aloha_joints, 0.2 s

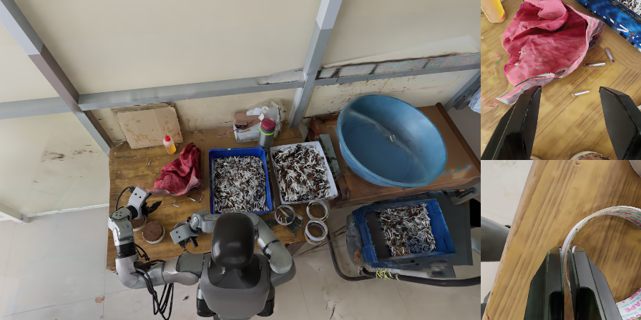R joints -95 16 69 24 23 51 52, 128 202 28, -28 40 -87, 84 54 -2, 3. L joints 11 73 50 -1 -39 42 -67, 250 325 143, 68 -45 -57, -54 -84 1, 47. Camera -121 1 1166, 48 1 -88, 5 -100 2
[0.185, 1.268, 0.867, -0.025, -0.680, 0.740, -1.176, 0.57, -1.652, 0.280, 1.209, 0.423, 0.408, 0.896, 0.916, 0.04]

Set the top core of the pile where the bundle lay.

[0.185, 1.268, 0.867, -0.025, -0.680, 0.740, -1.176, 0.58, -1.657, 0.297, 1.222, 0.432, 0.400, 0.890, 0.913, 0.00]
